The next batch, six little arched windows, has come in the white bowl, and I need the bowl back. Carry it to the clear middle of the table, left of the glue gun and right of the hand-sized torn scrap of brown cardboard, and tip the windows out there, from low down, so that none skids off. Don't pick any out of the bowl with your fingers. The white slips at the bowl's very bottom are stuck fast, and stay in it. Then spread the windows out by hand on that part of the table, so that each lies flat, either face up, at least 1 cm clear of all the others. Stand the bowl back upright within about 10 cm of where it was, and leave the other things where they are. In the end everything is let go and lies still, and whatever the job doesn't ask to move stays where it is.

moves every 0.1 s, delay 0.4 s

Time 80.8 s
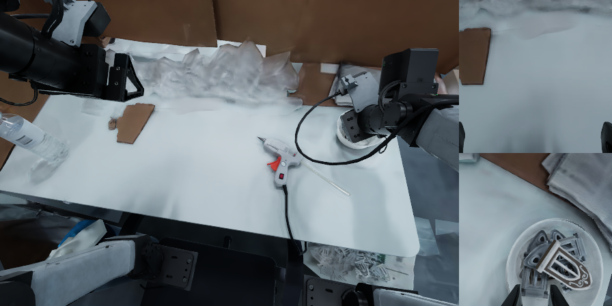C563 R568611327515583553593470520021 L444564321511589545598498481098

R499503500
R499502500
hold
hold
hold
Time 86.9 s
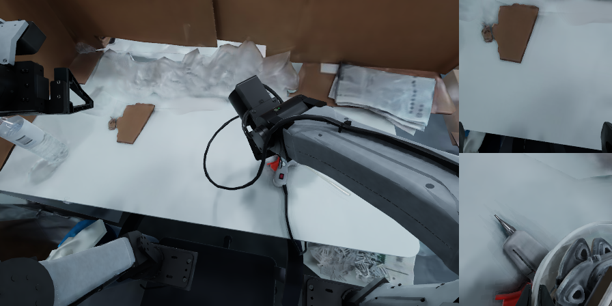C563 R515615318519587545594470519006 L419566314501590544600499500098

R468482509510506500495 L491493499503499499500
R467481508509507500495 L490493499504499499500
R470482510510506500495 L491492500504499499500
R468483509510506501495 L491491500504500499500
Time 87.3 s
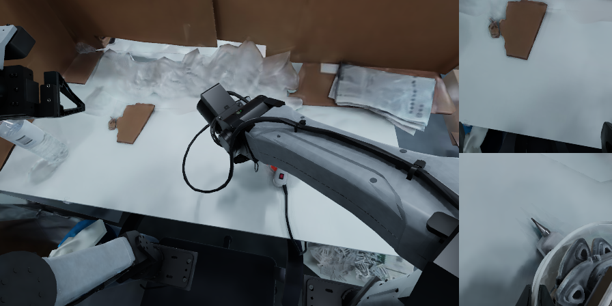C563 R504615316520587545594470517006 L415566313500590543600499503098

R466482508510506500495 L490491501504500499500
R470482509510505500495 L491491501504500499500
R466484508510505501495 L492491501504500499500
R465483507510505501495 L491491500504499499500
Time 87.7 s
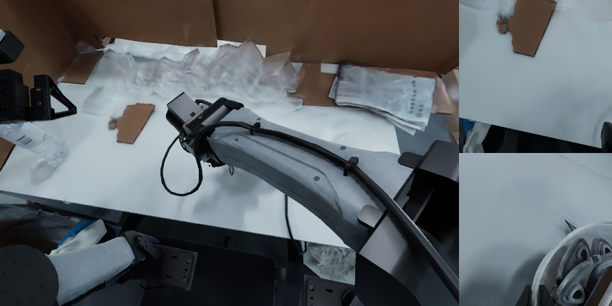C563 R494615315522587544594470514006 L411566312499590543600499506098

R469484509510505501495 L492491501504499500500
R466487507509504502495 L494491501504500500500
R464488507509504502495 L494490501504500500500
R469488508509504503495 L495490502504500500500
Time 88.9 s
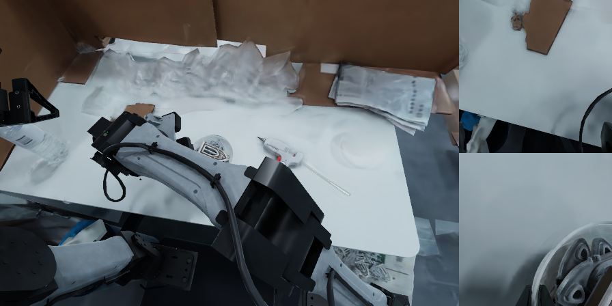C563 R462618311522587543596472507006 L403566310497590543599498510098

R487493505504500503495 L501497501
R487492506505500504495 L500498500
R487492506505500504495 L500498500
R487491506505500503495
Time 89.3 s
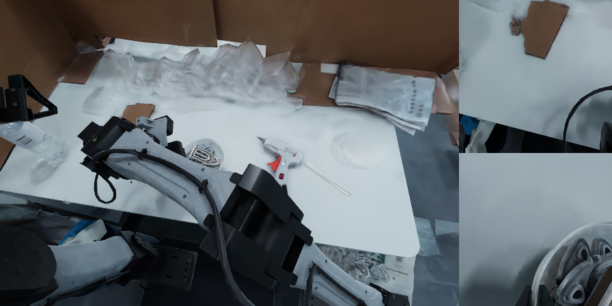C563 R457620310520588542597475506006 L404565311498589545599497510098

R487492506505500503495
R490491506505500502495
R493490506505500502495
R495488507505500502495
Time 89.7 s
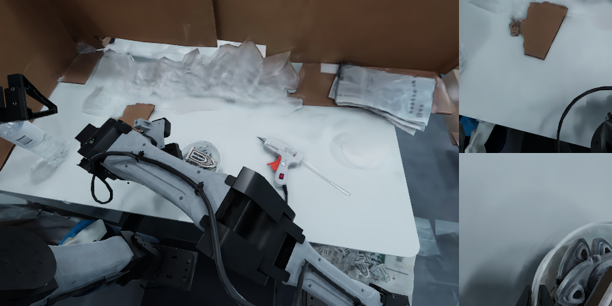C563 R455621310518589542597477506006 L404565311498589546599497510098

R496488507506499502495
R496488507506499501495
R498488506505499500495
R498487507505499501495
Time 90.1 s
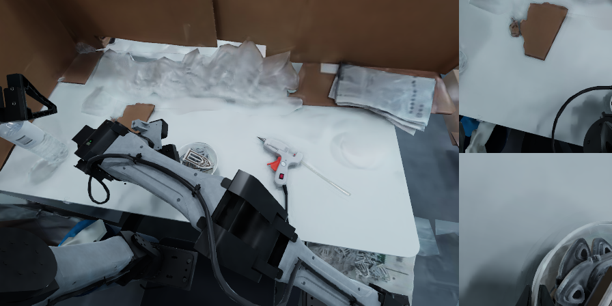C563 R453622309518589541597478506006 L404564311498589546600497509098

R497489506505500501495
R500492504503500500495
R499493503
R500496502
R500498501
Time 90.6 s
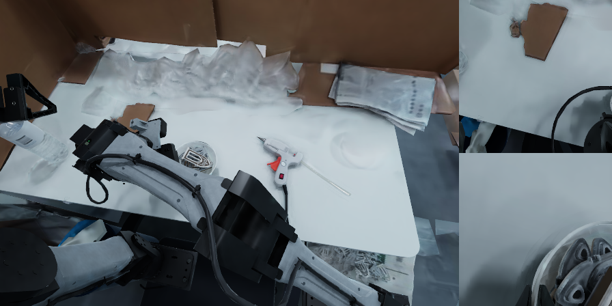C563 R453621310518589543597478505006 L404564311498589546600497509098

hold
hold
hold
hold
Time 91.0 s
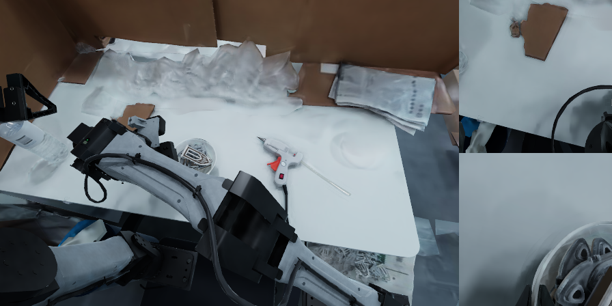C563 R452619311517588545598479505006 L404564311498589546600497509098

R497497499498500504495
R494495499497500508495
R494491500494502513495
R495487501491503518495
R499481504490506522495
R504479510489510524495
R507480512489512525495
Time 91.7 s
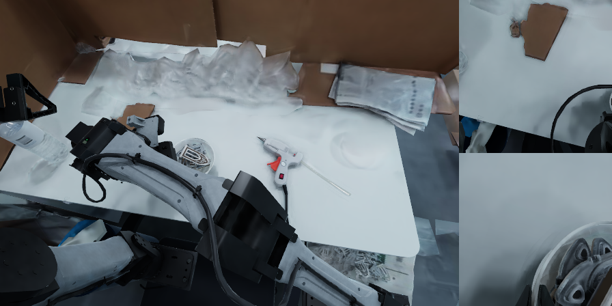C563 R450620311513589544598483505006 L404564311498589546600497509098

R507484510488512525495
R508487506488512526495
R509487505489511526495
R512486504489511527495
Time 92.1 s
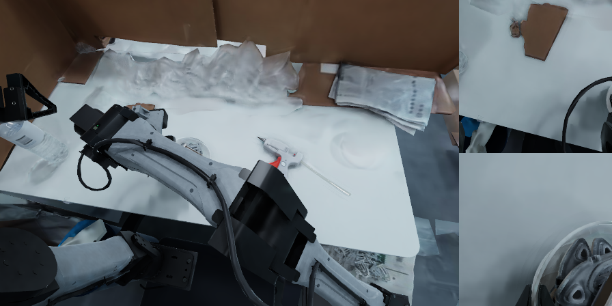C563 R450615315494592538600508498006 L404564311498589546600497509098

R514485504489511527495
R515485503490510528495
R514485503490510528495
R514487500490509528495
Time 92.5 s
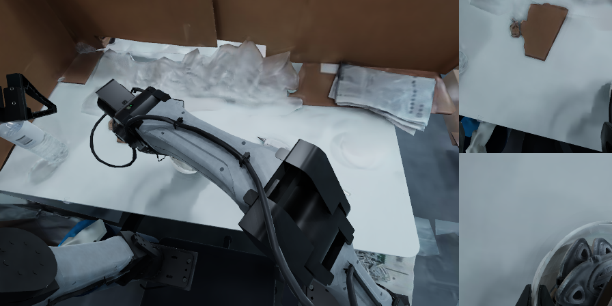C563 R453613319478591535595528487006 L404564311498589546600497509098

R514487499490508528495
R514489497491506528495
R513489496491505529495
R507489496492505529495
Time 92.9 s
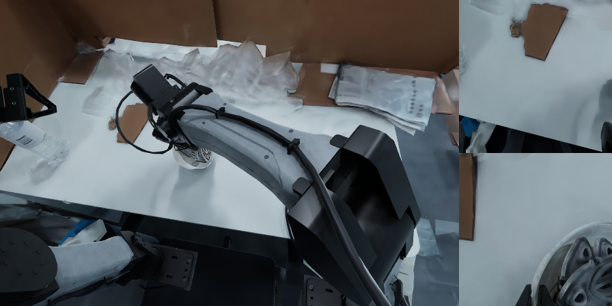C563 R459611323459584536582551475006 L404564311498589546600497509098

R500489496492504529495
R488489497492504528495
R480489497492504528495
R472490499493503528495
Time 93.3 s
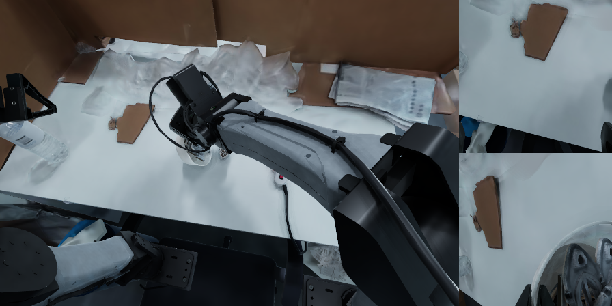C563 R464610327441570540563571469006 L404564311498589546600497509098

R467498498492501527495
R464513495490498524495
R462522491489496523495
R465521491490494523495
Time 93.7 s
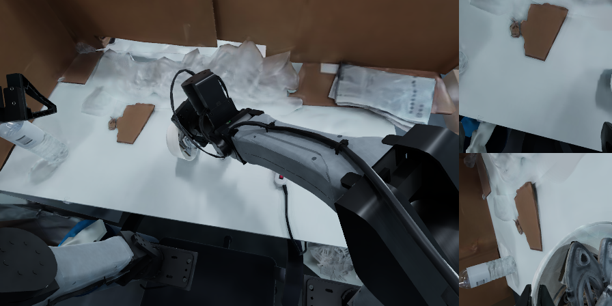C563 R458602331426548548536588469006 L404564311498589546600497509098

R468517493491494523495
R476512494492494521495
R481504494493494520495
R488492493494494515495
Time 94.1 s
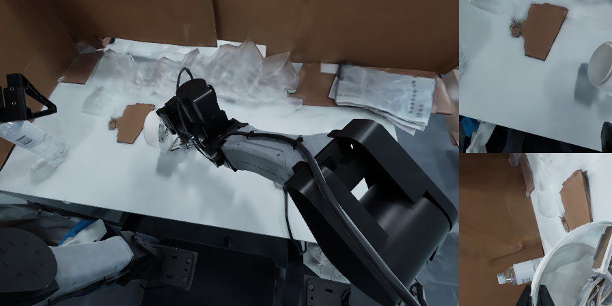C563 R445602334416522550507595471006 L404564311498589546600498510098

R492484492495493511495
R494481491496493507495
R495477491498494506495
R496479491499494505495
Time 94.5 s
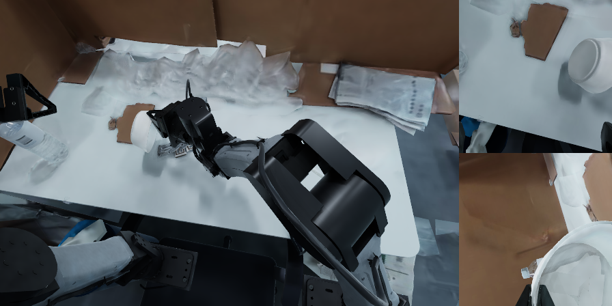C563 R441603335414508550490594468006 L404564311498589546600498510098

R496480491500494504495
R496480491500494504495
R496479491501494504495
R496479491501494504495
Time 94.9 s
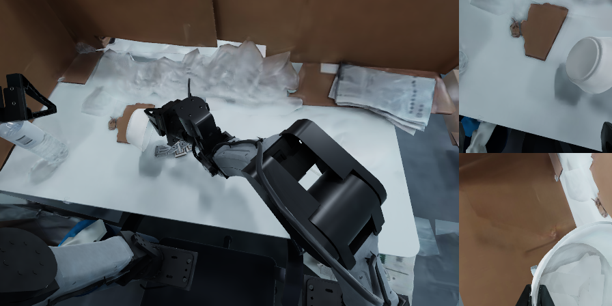C563 R441603335413507550488593465006 L404564311498589546600498510098

R496478491501494504495
R497481492501495504495
R498488495501496503495
R499496497
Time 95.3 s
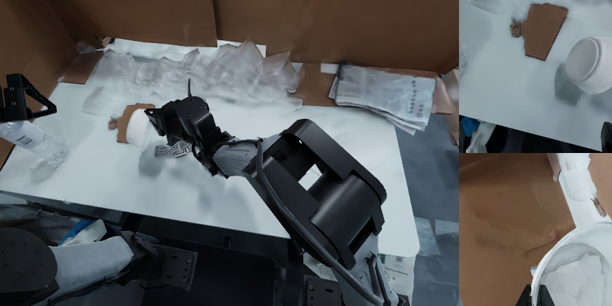C563 R440602335413507549488593464006 L404564311498589546600498510098

hold
hold
hold
R501502501
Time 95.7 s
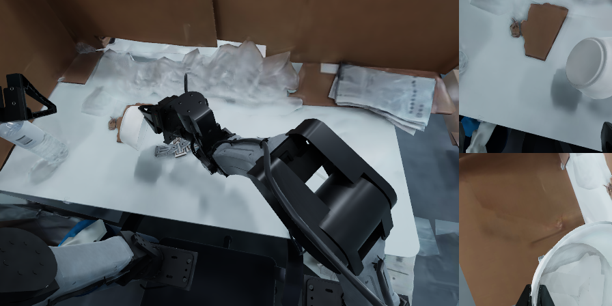C563 R439597333411504545486592465006 L404564311498589546600498510098

R501503501
R501503501
R501503501
R501503501
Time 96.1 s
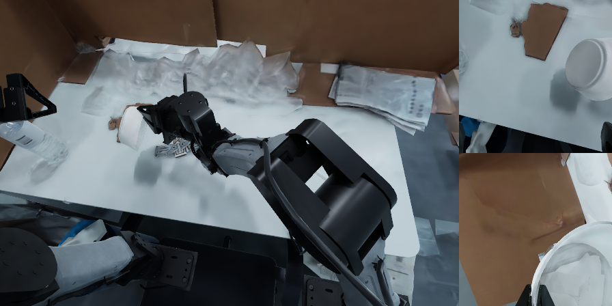C563 R439597333410503544486593465006 L404564311498589546600498510098

R501503501
R500503501
R500504501
R500503500
R500503500
R500503500
R500503500
R500503500
R503498500501499495495
R505493500502498491495
R512485500505497486495
R518467500510495486495
R528459503514494485495
R534460505516493483495
R539469504516492481495
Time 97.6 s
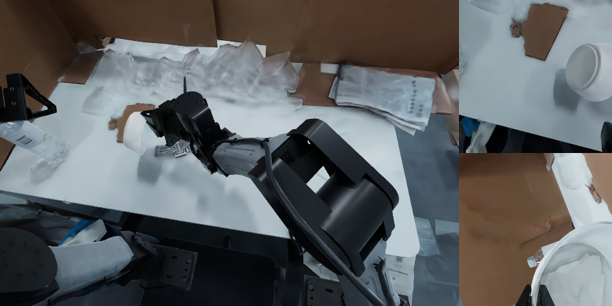C563 R441602331411519542500591459006 L404564311498589546600498510098

R540476502516491481495
R541479501516490481495
R541480502516489480495
R541479502517489480495
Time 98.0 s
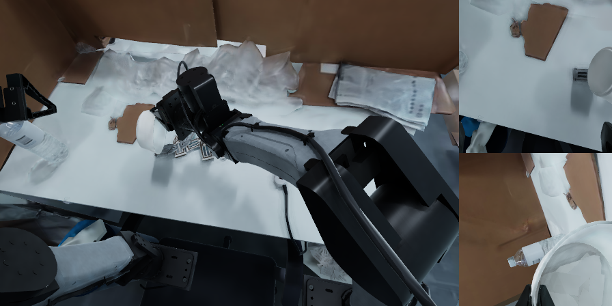C563 R451596331414534539519591463006 L404564311498589546600498510098

R542479503517489481495
R529480503515491488495
R530483505515491488495
R535489502512492485495
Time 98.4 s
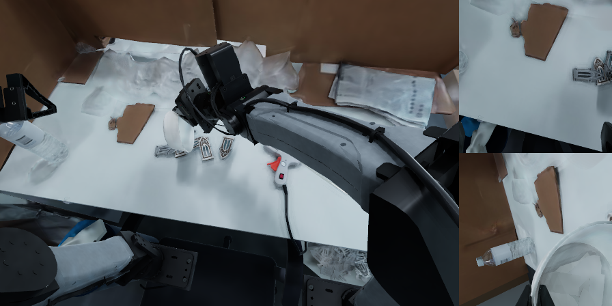C563 R465595331422553534544584469006 L404564311498589546600498510098

R534490503511493486495
R536487506513493486495
R540488505513493485495
R538490505511494486495
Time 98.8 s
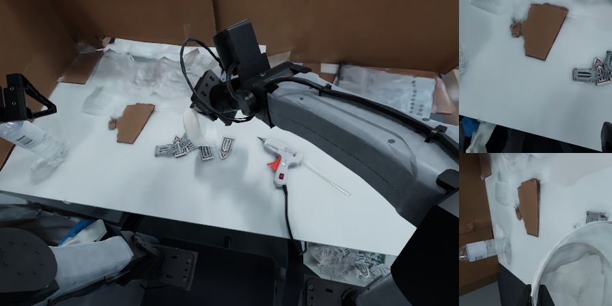C563 R477594330430564531561576480006 L404564311498589546600498510098

R540491506512494485495
R542492505511493483495
R539493504510494484495
R541494506511494484495
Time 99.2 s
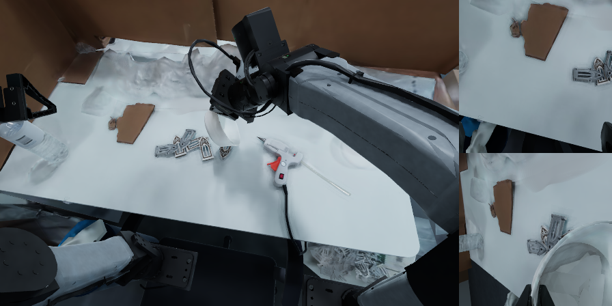C563 R487594330437571531571569486006 L404564311498589546600498510098

R543496505511493482495
R541497504510494483495
R543499504510494482495
R546502503509494482495
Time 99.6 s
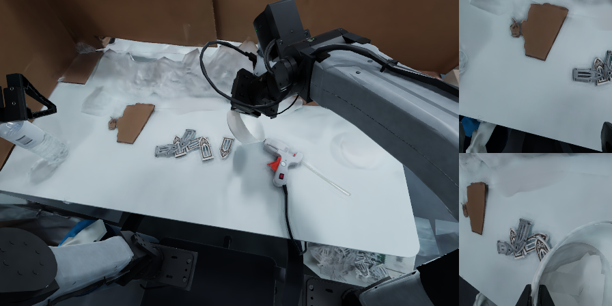C563 R498595330447579532582557493006 L404564311498589546600498510098

R544505500507494482495
R547511498506494481495 L509505501499501500500
R548516495504494480495 L517510503498502500500
R546516495503494481495 L521514502497502499500
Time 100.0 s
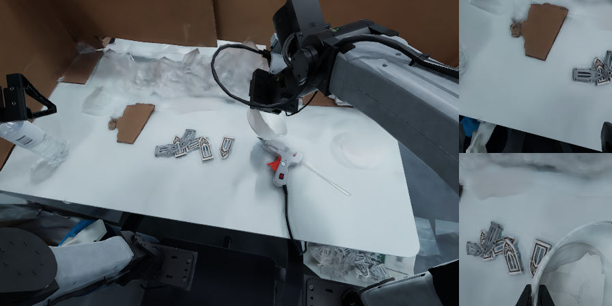C563 R510595331458583536590545502006 L404564311498589546600498510098

R546516495503494481495 L528520501495502498500
R547517494504494480495 L532524502495502498500
R547517494504495480495 L535526502494501498500
R548518496504495481495 L535526501494500499500
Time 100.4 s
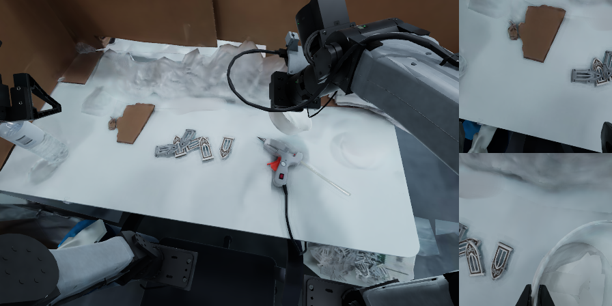C563 R522597332470587539595529508006 L408565312498588547600499506098

R547519496503495481495 L534527501493500499500
R548521495503495481495 L534528501493499499500
R536516494501495485495 L522522500494497499500
R535517493501495485495 L523522499494497500500
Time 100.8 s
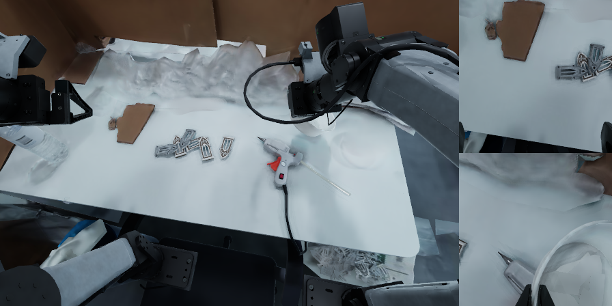C563 R534602332483589542598513513006 L420571314501590544600500498098

R537518495502495485495 L527524501495498500500
R543523493502496483495 L533527501494500500500
R534519492500497486495 L522522499494498500500
R529520491499497487495 L521522499494498501500
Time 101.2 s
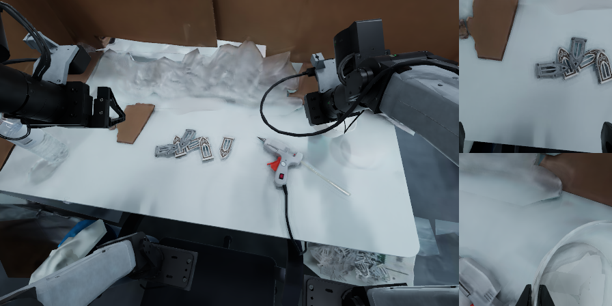C563 R545607332493589545599499517006 L430577316503591541600500494098

R528522494500497488495 L526525501494499501500
R532528493500497488495 L533530502493500501500
R526524491498498490495 L522525500493498501500
R519525490496498492495 L520526500493497501500
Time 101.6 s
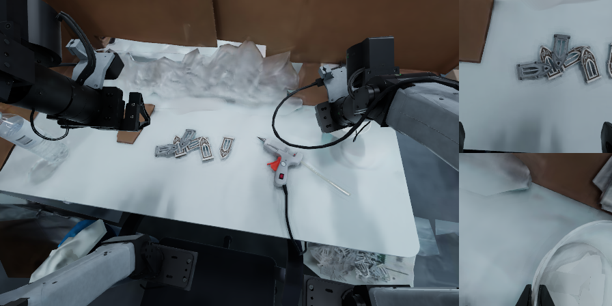C563 R554613332502587549597487519006 L441582317505592538599499490098

R514526491496498493495 L520525501494498501500
R514528491495499494495 L522527501493499502500
R513530489494500495495 L519525499493499502500
R512526490494500496495 L511520499494498502500
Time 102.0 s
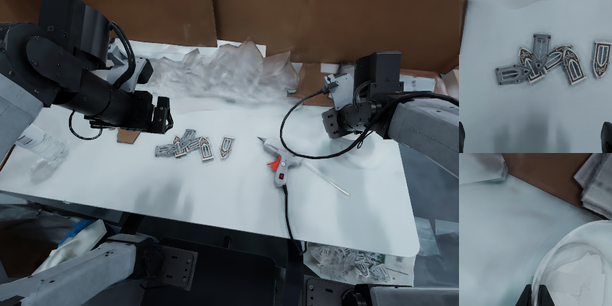C563 R560617332508585553595478521006 L451587319506593536599499486098

R510523490495500496495 L508518498495498502500
R509520491495501497495 L507517498495498502500
R508520490494501497495 L508518498495499502500
R507520491494501497495 L507517498495499502500
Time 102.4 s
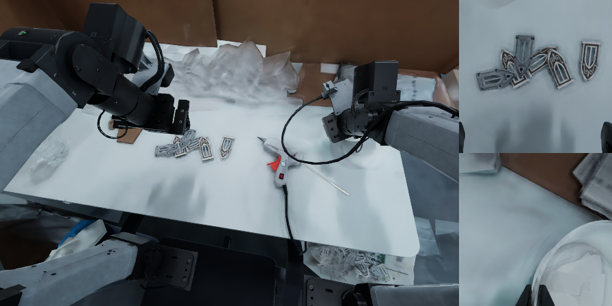C563 R562622332510584553594475522006 L459592320507594532599498483098

R507519491495501497495 L506517498495499502500
R507519491495501498495 L505516497496499502500
R507519490495501498495 L505516497496499502500
R507519490495501498495 L504516497496499503500
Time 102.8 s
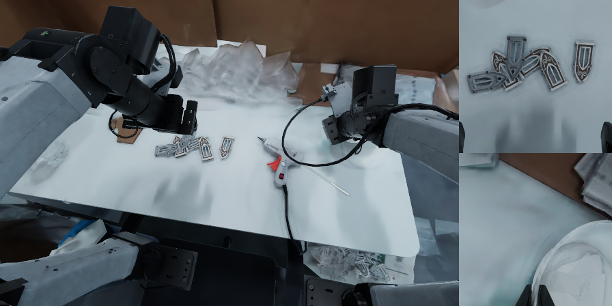C563 R562623332510584553594474522006 L462594320507595531598498482098

R507518490494501498495 L502515497496498503500
R507517490494501498495 L499514496496498503500
R507516491495501498495 L497513496496498503500
R507515491495501498495 L497512496496498502500
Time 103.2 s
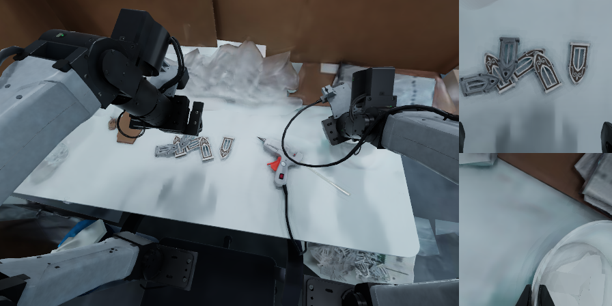C563 R562624332511584554594474522006 L465595321508595531598498481098

R507515491495501498495 L498512496496499502500
R505512492495500498495 L498512496496499502500
R503508495497500498495 L498510497497499502500
R502506496 L499506498
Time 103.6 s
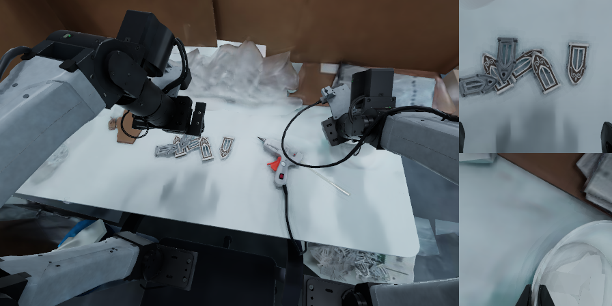C563 R563625332511584553594474522006 L465596321507595531598498482098

R501505496 L500502500
R500505496
R500504497
R500504497
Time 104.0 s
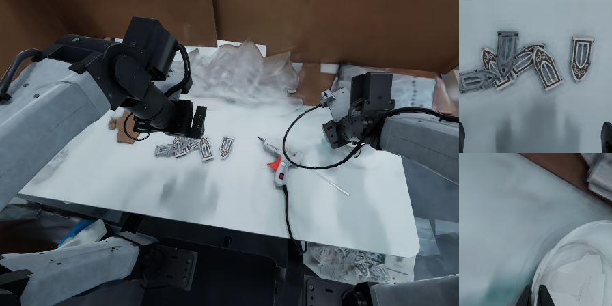C563 R564627331513585551593472523006 L464599320505596528598499483098

R500504497
R500504497
R500504497
R499504497
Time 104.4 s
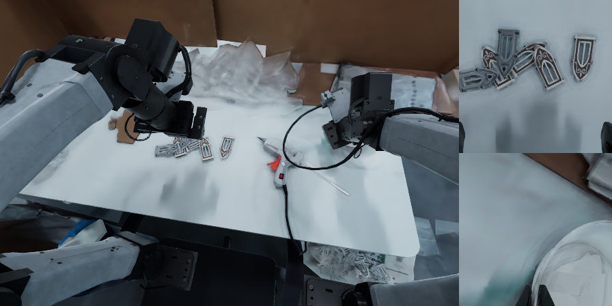C563 R564627331513585551593472523006 L465599320505596528598500483098

R500503498
R500503498
R500503498
R500503498
R499503498
R499503498
R500503498
R500503498499500501527 L498506508496501500460
R500503498499500501527 L495513517493501500460
R499497503501500500517 L494518526489503500464
R497484512506499500500 L492518532488504499481
R497483512506499499500 L495512526490504497491
R496479512506498499500 L495514525489505497500
R496475513505499499500 L495515526488505496500
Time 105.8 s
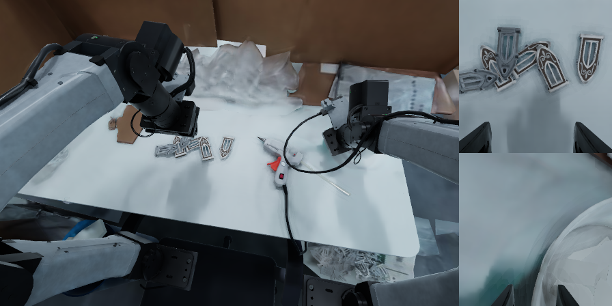C563 R565632327513588545594474523031 L463605324502598520599501483050

R496475512505499500500 L495516528489505496500
R495473508505499500500 L494521524487505497500
R493472503504498500500 L494522523486505497500
R491464499504499500500 L495525517487504496500
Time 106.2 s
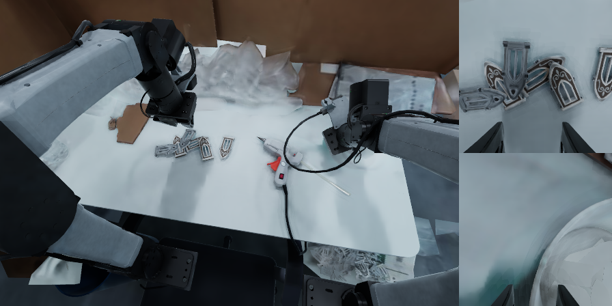C563 R565630328513588546594474522031 L461613335501600504598500481041

R490457499505500500500 L496525510488504496500
R490450497506502501500 L498518502491503496500
R491447495506504502500 L500513500493502496500
R493456497505504502500 L500507499496501496500
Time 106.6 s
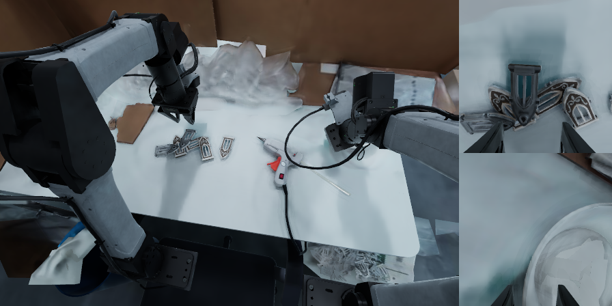C563 R565626327513588545594475522031 L459622341500599490597497478041

R495460498506504502500 L500502500497500496500
R496466497504504502500 L499499501499500496500
R496467496504504502500 L499498501499500496500
R495468499505504501500 L499498501499500496500
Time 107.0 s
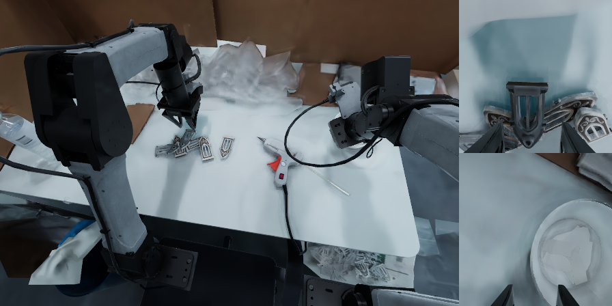C563 R562612323512588546596478518031 L459629341500598480597495475041

R496475501505502501500 L500498501499499497500
R496478500504502500500 L500498501499499497500
R497480499503501500500
R497479500504501500500
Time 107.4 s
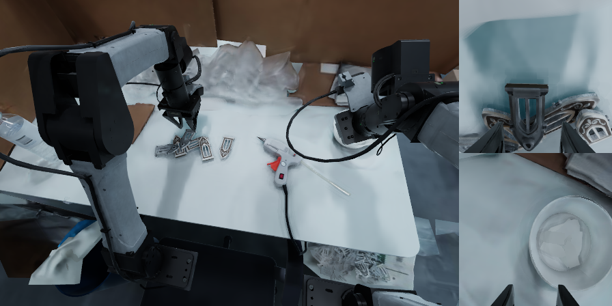C563 R562606320512588545597480514031 L459629341500598480597495475041

R497478501504501500500
R497479500504501500500
R497479500504501500500
R496480501504501500500
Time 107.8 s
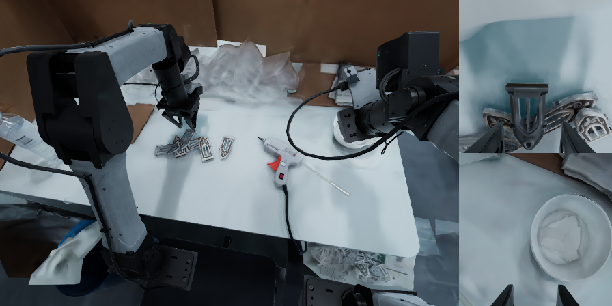C563 R562603319512588545598481511031 L458629341502598479597493476041

R496483502504500499500
R497486503504499499500
R497488502503499499500
R498488502503499498500
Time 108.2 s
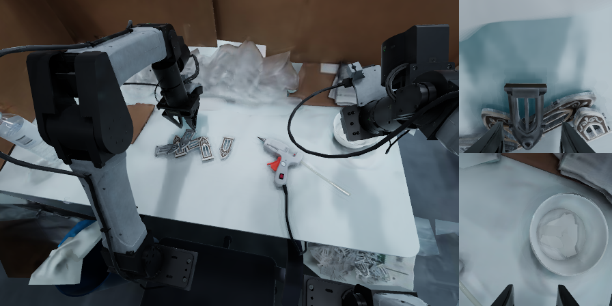C563 R562600318512588545598483509031 L459629341503598479597492476041

R498488502503499498500
R499489502503499499500
R500494501
R500498501
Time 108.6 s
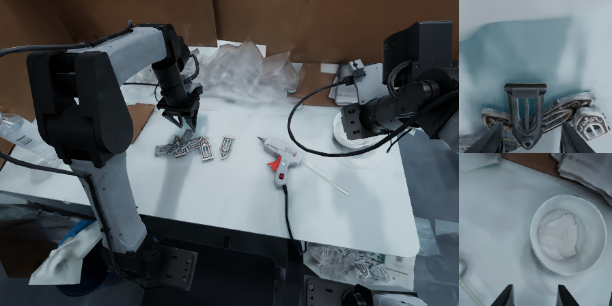C563 R561599318511588546598483509031 L459629341503598479597492476041

hold
hold
hold
hold
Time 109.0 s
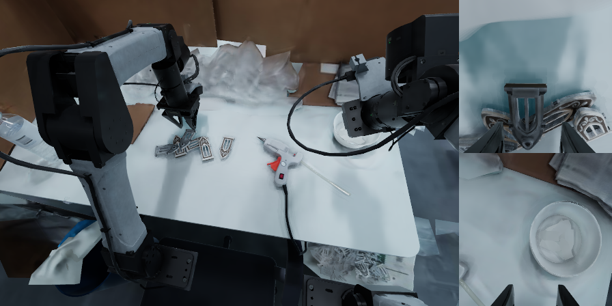C563 R561596319512587548598482508031 L459629341503598479597492476041

L499503502500500500513
L499507505500500500513
L498512506500500500506
L498514506
L499510505
L499509503
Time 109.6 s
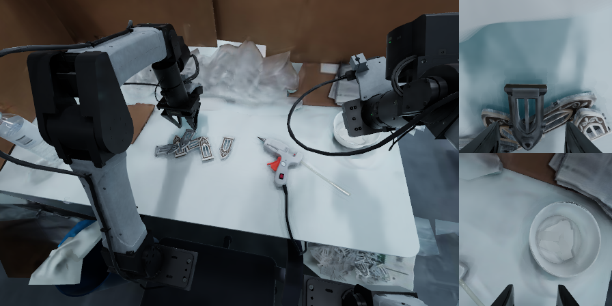C563 R561596319512587548598482508031 L459630341503598479597492476053

L499509502
L499511501
L499511498
L499513495
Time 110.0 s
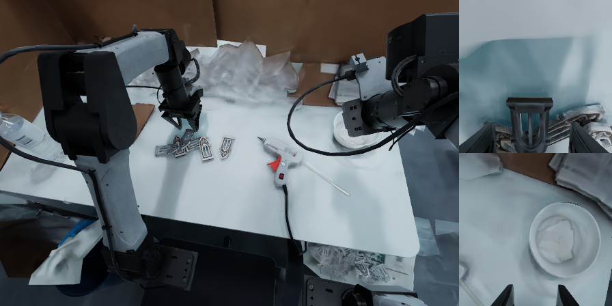C563 R561596319512587548598482509031 L458633342503597478597492476053

L499514493
L499513492
L499510492
L499508493
